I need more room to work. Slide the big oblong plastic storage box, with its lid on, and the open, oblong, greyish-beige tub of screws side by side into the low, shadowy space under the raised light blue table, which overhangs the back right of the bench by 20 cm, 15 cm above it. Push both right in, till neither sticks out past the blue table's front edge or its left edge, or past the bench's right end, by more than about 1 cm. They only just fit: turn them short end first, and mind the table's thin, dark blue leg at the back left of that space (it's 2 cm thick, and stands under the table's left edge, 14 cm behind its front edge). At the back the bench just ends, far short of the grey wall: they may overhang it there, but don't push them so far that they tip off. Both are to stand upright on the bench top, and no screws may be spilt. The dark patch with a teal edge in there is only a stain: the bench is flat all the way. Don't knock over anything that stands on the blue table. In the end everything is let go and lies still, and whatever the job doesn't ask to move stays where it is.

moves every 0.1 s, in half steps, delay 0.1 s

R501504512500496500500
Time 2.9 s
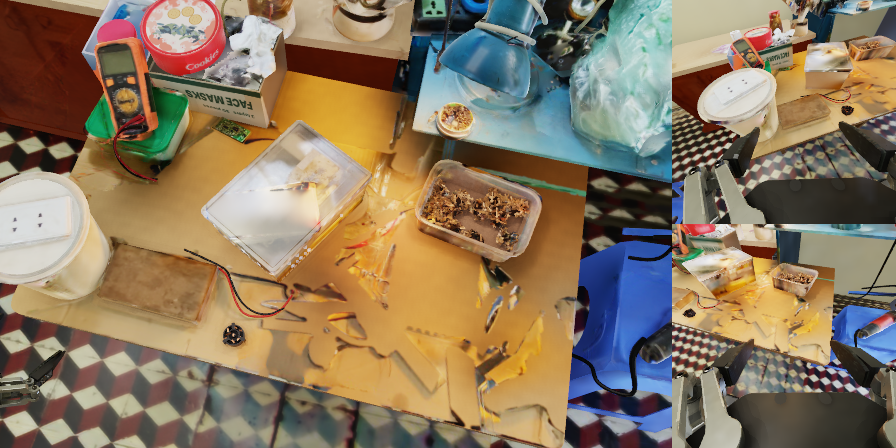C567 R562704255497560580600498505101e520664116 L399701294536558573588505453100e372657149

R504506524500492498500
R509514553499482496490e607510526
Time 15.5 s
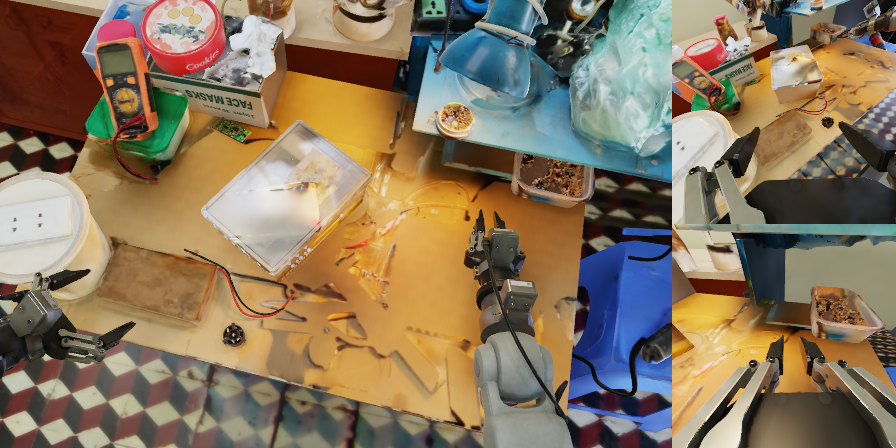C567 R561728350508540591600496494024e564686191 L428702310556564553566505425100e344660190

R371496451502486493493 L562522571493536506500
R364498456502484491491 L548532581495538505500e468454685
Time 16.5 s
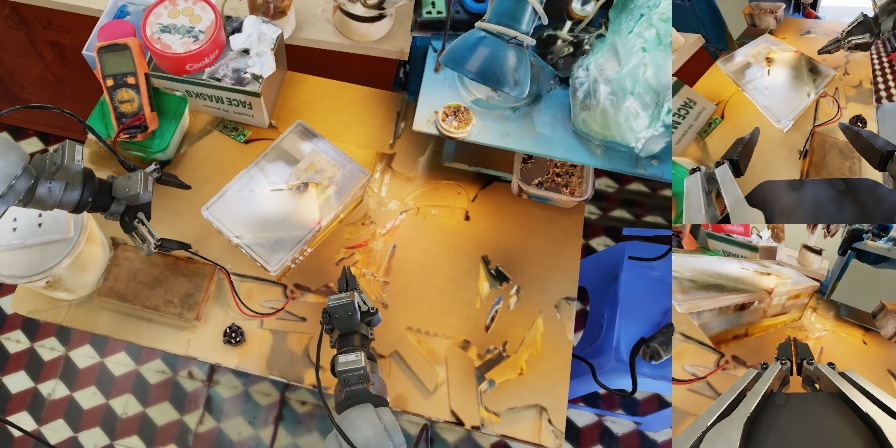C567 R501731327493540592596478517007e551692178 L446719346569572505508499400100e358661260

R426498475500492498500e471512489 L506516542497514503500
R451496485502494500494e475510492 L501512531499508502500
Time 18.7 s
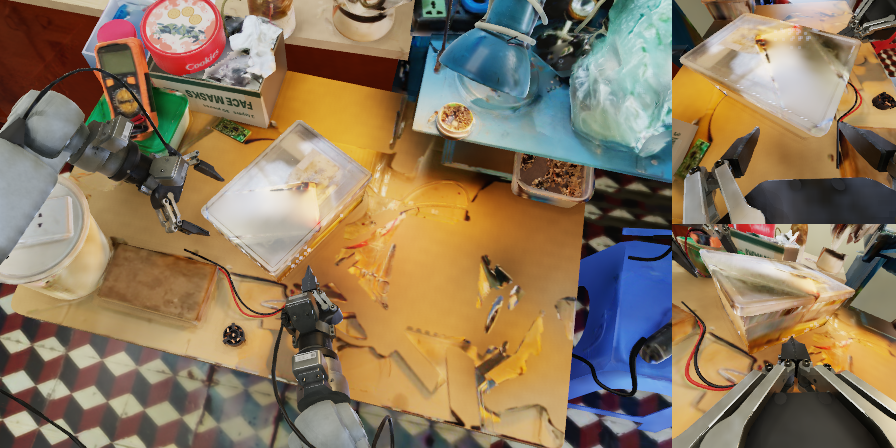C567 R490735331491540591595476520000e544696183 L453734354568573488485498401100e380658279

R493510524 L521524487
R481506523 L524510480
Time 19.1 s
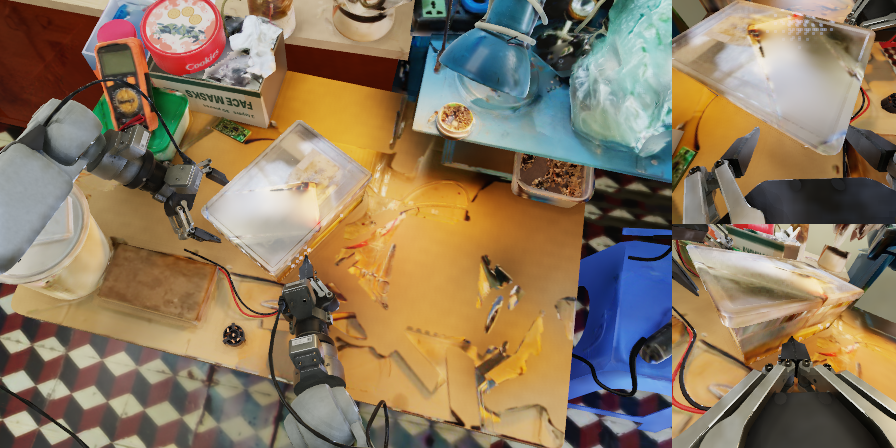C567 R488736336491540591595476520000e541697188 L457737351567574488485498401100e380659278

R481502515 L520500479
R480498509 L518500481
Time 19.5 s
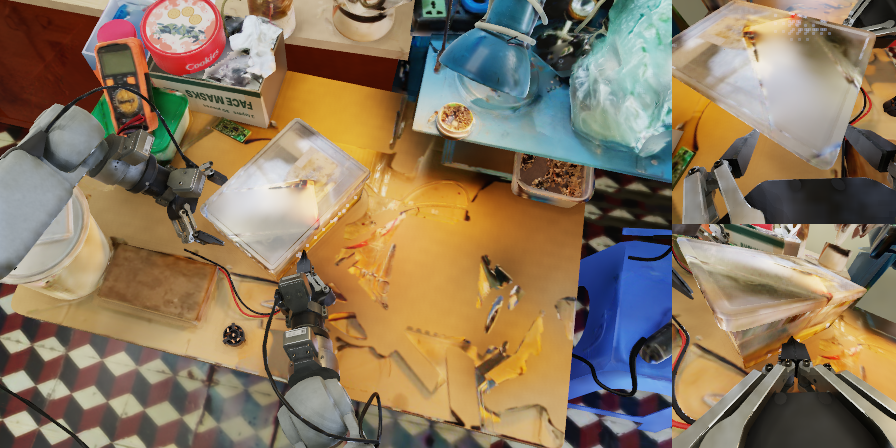C567 R488737338493540591595475518000e540697190 L457737351567574490487498401101e378659277

R480494503 L520500479498506499500
R482494500 L520500479498506499500
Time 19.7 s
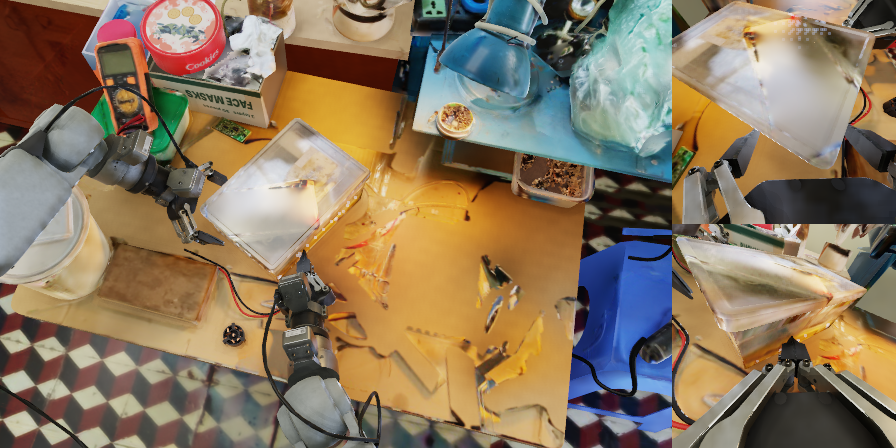C567 R488738338493540591595475518000e540697190 L457737351567574490487498401101e378658278

R482494500 L520500479498506499500
R482494500 L520500479498506499500
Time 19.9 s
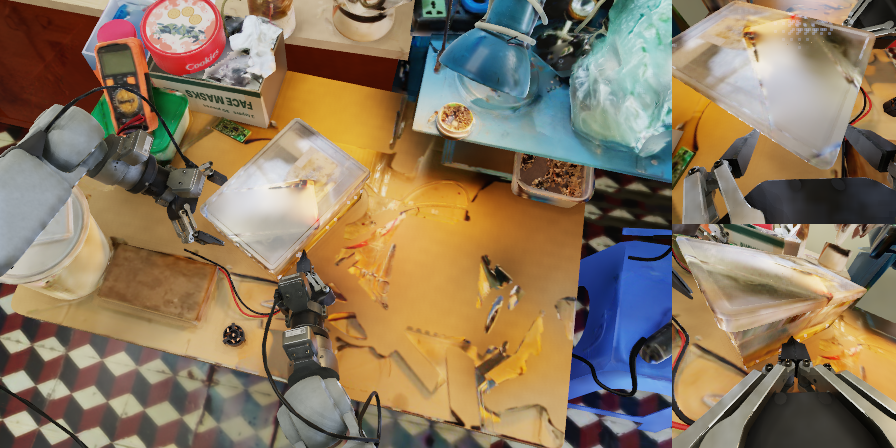C567 R488738338493540591595475518000e540697190 L457737351566574490487499401101e378658278

R482494500 L520500479498506499500
R490494500501496504500 L529500477
R500494500501494504500 L537498475497504497500
R526494496500490502500 L562498469497500497500
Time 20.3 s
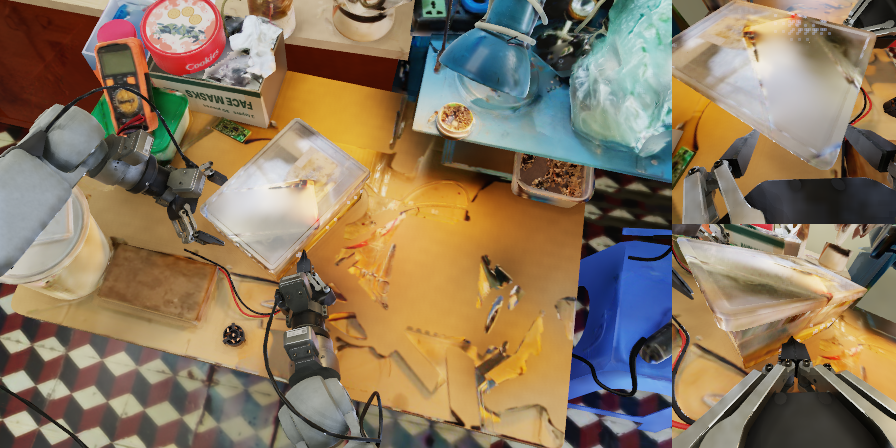C567 R488738338491540591595476520000e542696190 L457737351566574491488498401101e377658277

R548492495502490501500 L585498461499496494500
R579492493502490500500 L608496452498494492500
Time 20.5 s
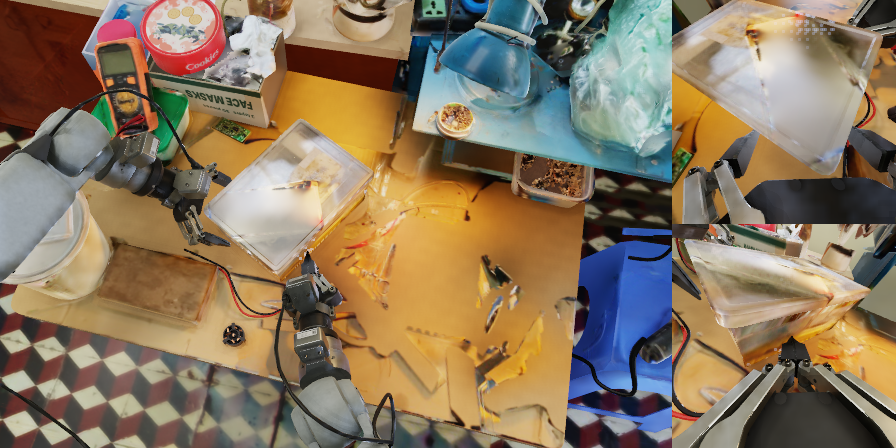C567 R494738337488540591594476523000e547694189 L463738350567574494492499400101e377659277

R588492489500486500500 L618494445498492492500
R500500500500500500500 L500500500500500500500
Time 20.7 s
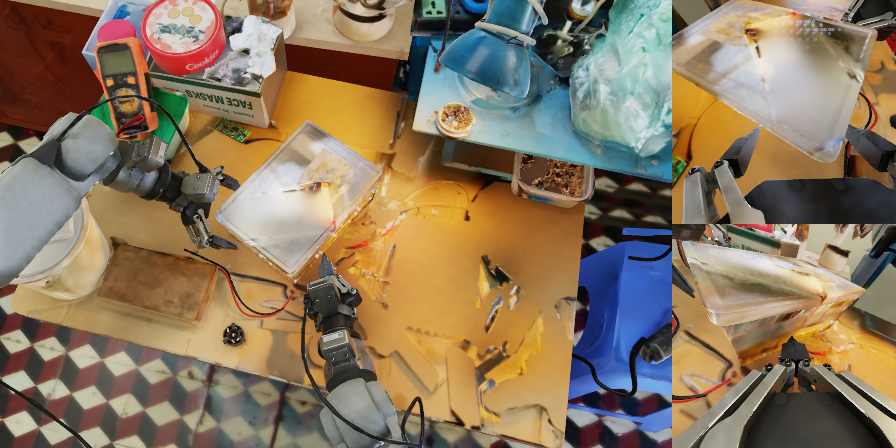C567 R501737336483540590593476529000e552692187 L466738351566575498499499400101e377661276

R500500500500500500500 L500500500500500500500
R476498485499492506500 L459504545500480508500
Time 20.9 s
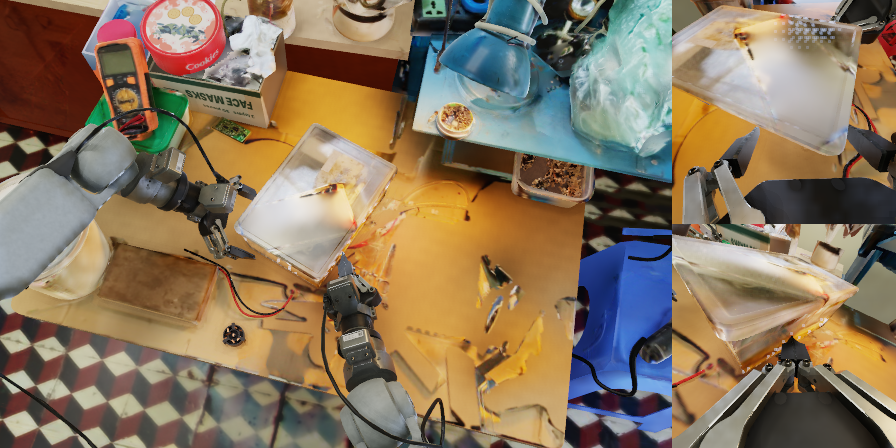C567 R505737336485540590593475527000e555691186 L464738352566575497497499400100e377661275

R469500491 L509502496
R482500494 L505500495
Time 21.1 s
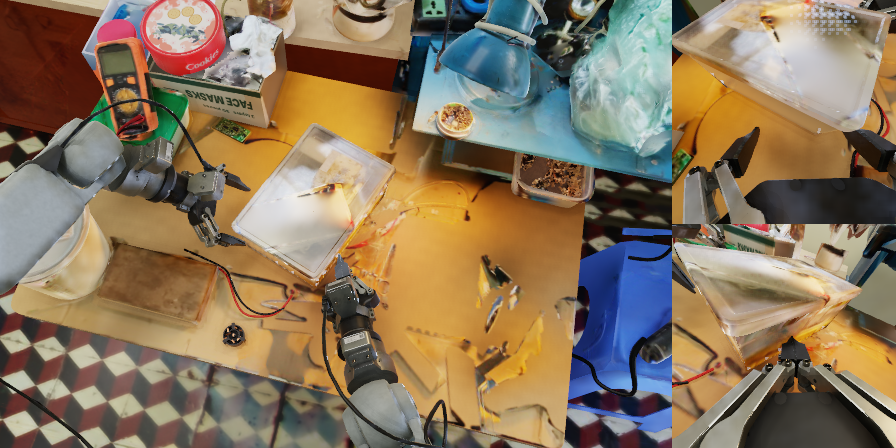C567 R503737335484540590593476527000e555691186 L465738351566575498499499400100e376661275

R485500497
R486502495
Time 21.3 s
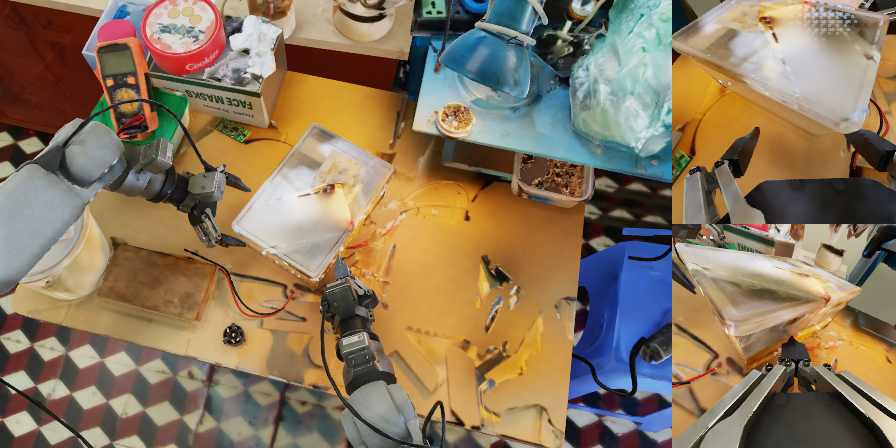C567 R503737335484540590593476527000e555691186 L465738351566575498499499400100e376661275

R486502495
R486502493499494502500 L508500492500500498500
R486504491499492502500 L513502485
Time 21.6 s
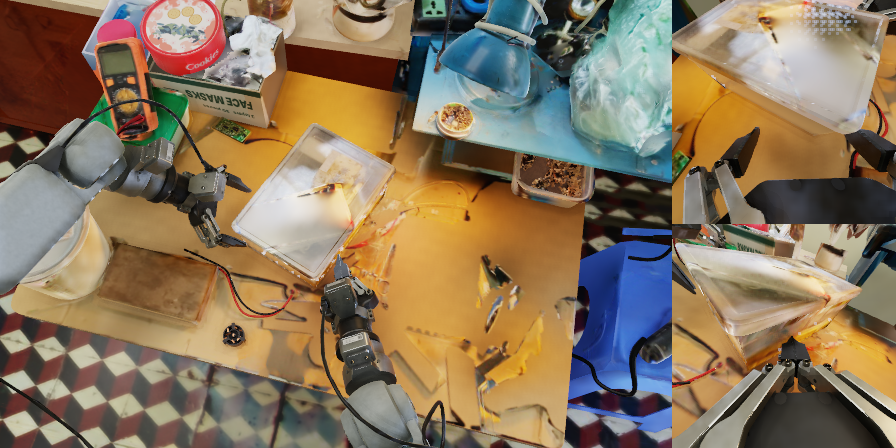C567 R503737335484540590593476528000e555691186 L465738351566575498499498400100e376661275

R487508491500490500500 L519504475501502498500
R489510488500488500500 L524502470501504496500
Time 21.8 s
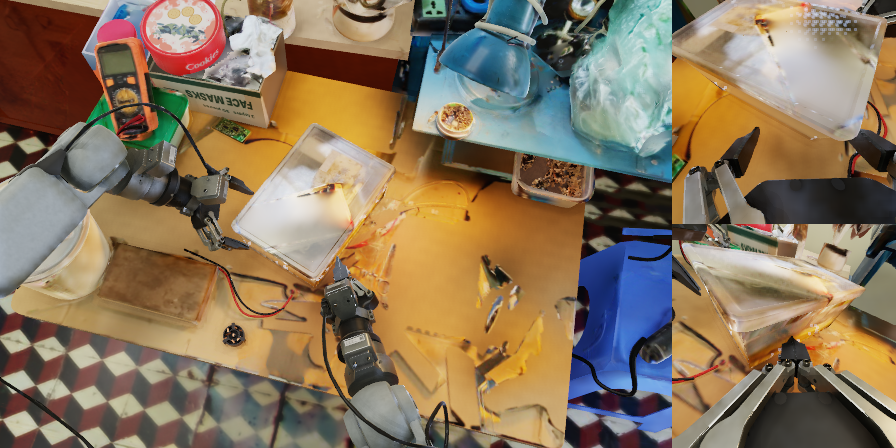C567 R502737335481540590592476530000e556690186 L467739349567574498498499400100e375662274

R487508491498492500500 L526502471
R489506496 L527500477
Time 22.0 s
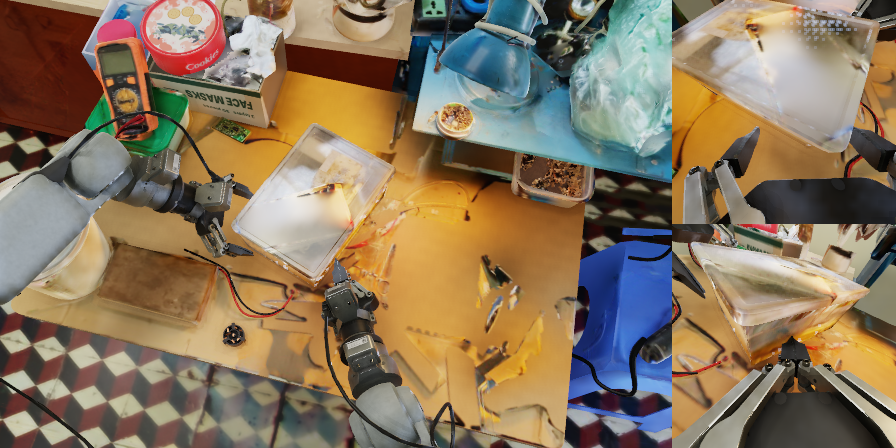C567 R501738333478540589591476533000e557690186 L469739346568574497497499400100e375663273

R495502503 L530498480
R499500504500496502500 L534498479500498500500
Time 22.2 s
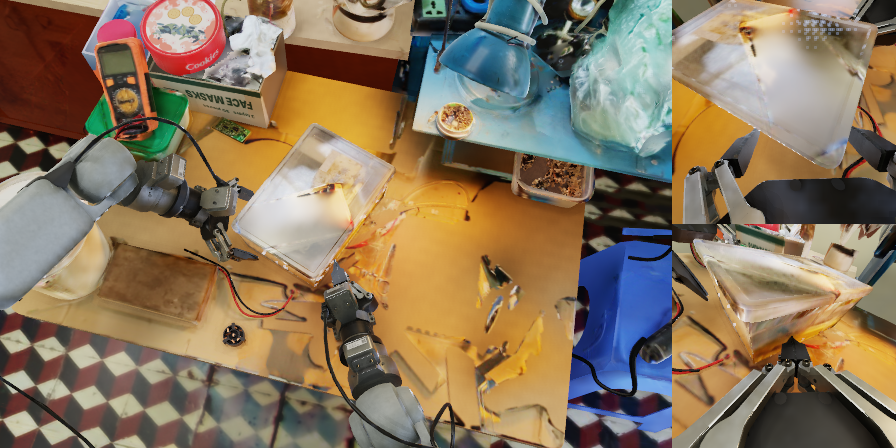C567 R501738334478540589591476533000e558689186 L471739345567574498498499400100e375663272

R514498499 L547496474500498498500
R530498495500494500500 L558494468499500496500
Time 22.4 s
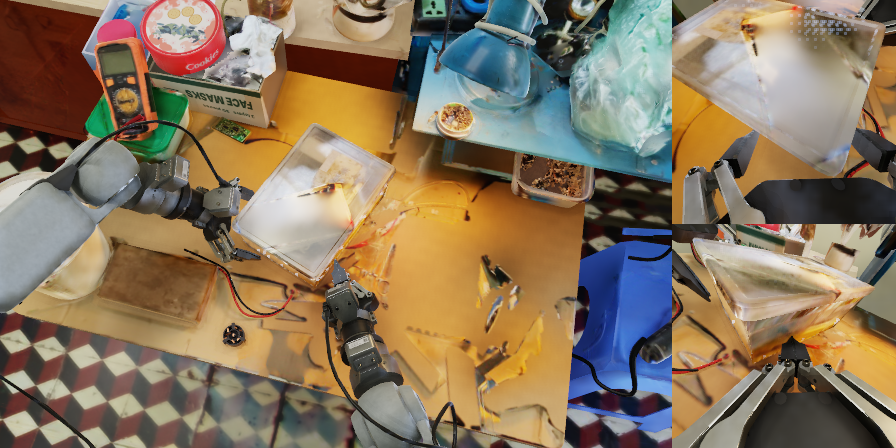C567 R502738334477540589591477534000e559689186 L472739346566575501502500400101e375664271

R543498492500494500500 L571494460499500494500
R551498490500494500500 L579492459499500494500
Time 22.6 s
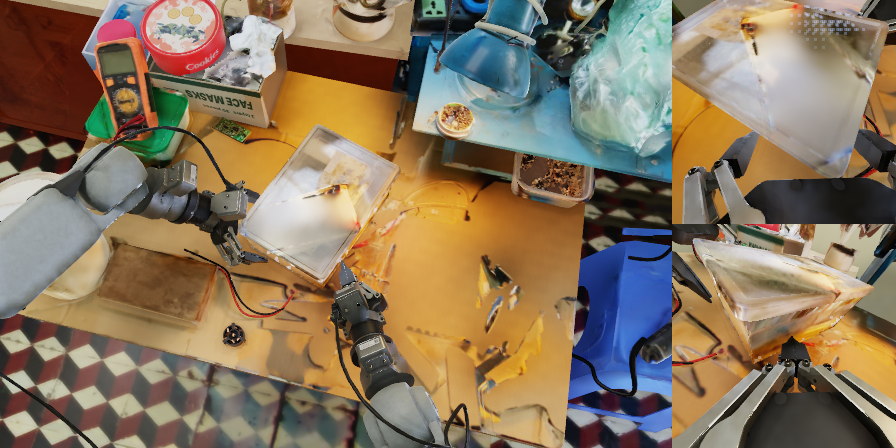C567 R507738333475540588590476537000e562687185 L476740344566575502504500400101e375665271

R553498489500494500500 L582490458498498492500
R553500487500494500500 L582490458500498492500e525532484
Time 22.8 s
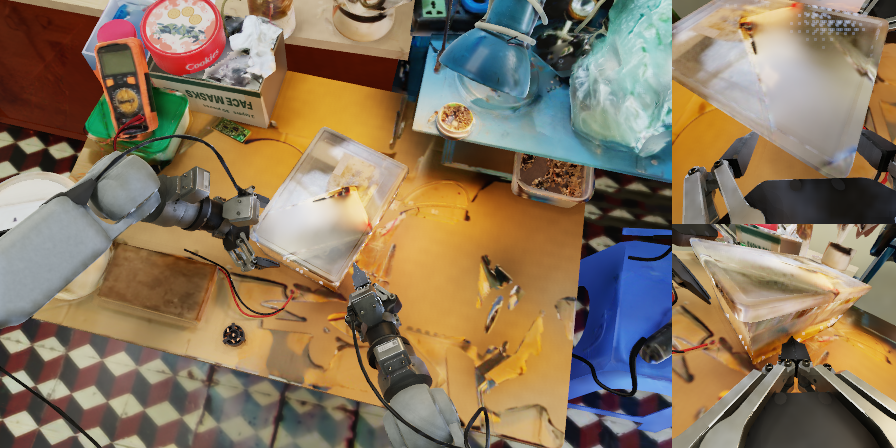C567 R513738332473540588589476538000e565684184 L482740342566575504506500400101e376667269

R550500486500492502500 L582488456500498492500
R550500486500492502500e521484483 L582486456498498492500
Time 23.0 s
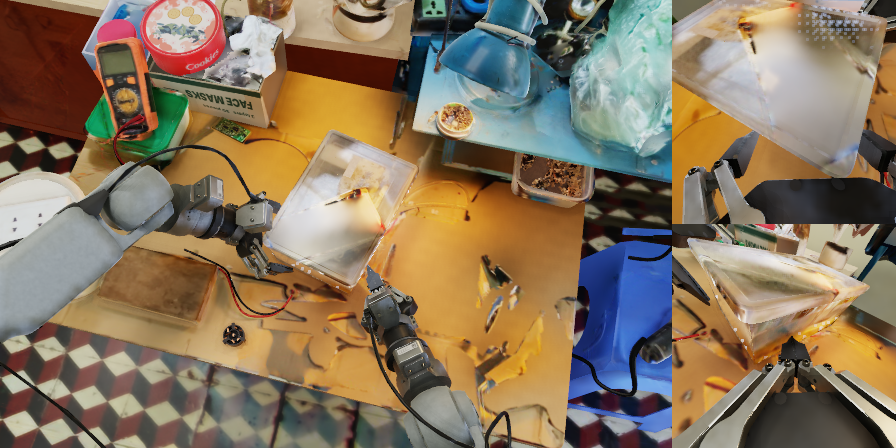C567 R518738331471540587588476540000e568682182 L487741340567574506509500400101e378670268

R552500485500494500500e517486484 L582486456498500492500
R550500484500494500500 L582486456500498490500
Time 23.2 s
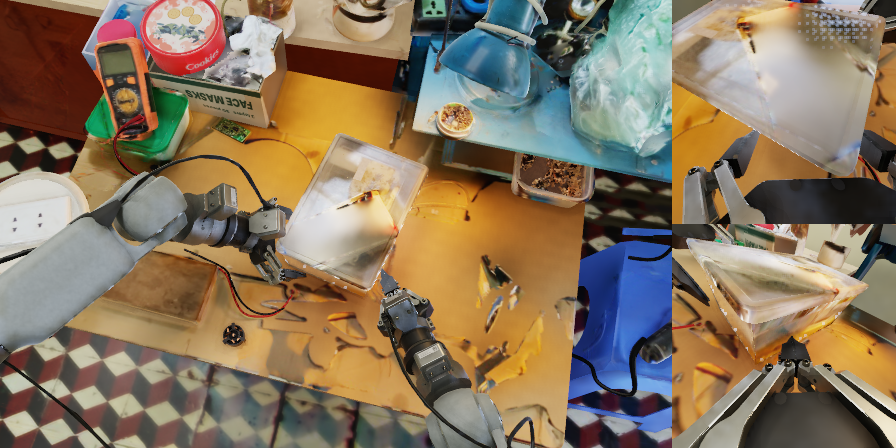C567 R524738329469540586587476542000e571680181 L492741337567574508511500401101e380672266

R550500484500492502500 L582484456500498490500
R548498484500492502500 L580484456500498490500
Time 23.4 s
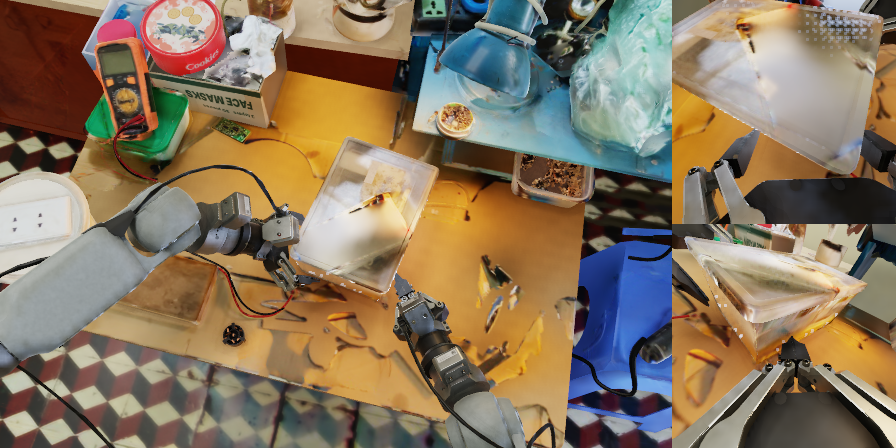C567 R530738328467540586586476544000e573678180 L498741335568573510514500401101e382675265

R550500484500494500500 L582484456500498490500
R548498484500494500500 L581482454500498490500
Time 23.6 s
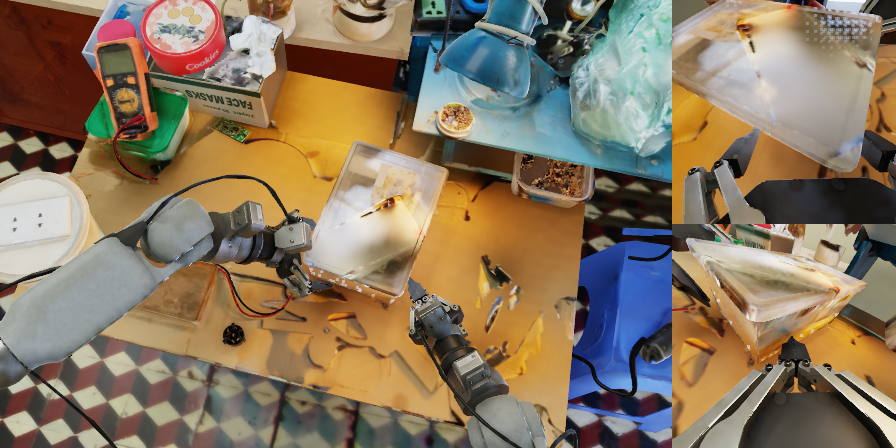C567 R535739326466540585586476546000e575676179 L503741333569572512517500401101e384677264

R546498485500492502500 L580482454502498489500
R546500485500492502500 L581482454502498489500
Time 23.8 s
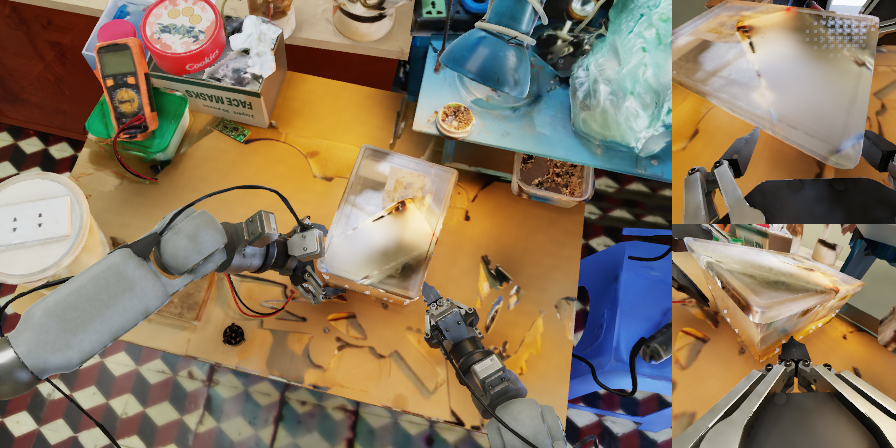C567 R541739325464540584584476548000e577674178 L508741331569570515520501402101e387680262

R548498486500494500500 L581482454499498488500
R548496484500494500500e507492494 L581480452501498487500
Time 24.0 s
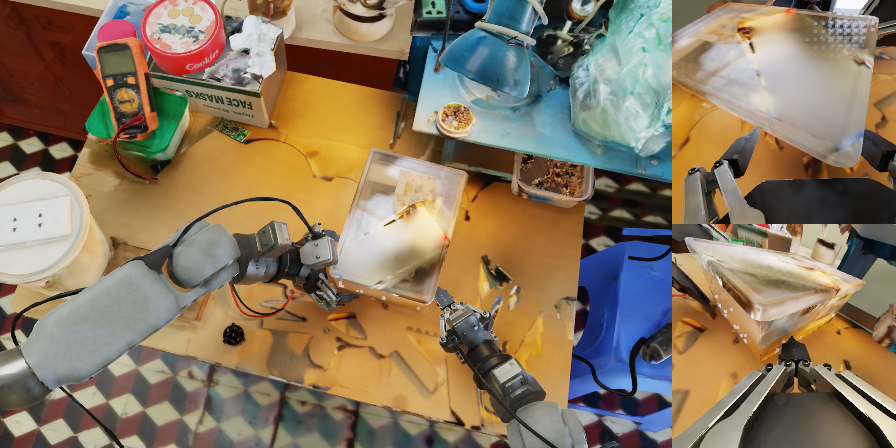C567 R546739323462540583584476549000e579672178 L514741328570569517522501403101e390682260

R544496485500492502500e505494497 L579480452501498487500
R544496485500492502500 L579480452502498489500
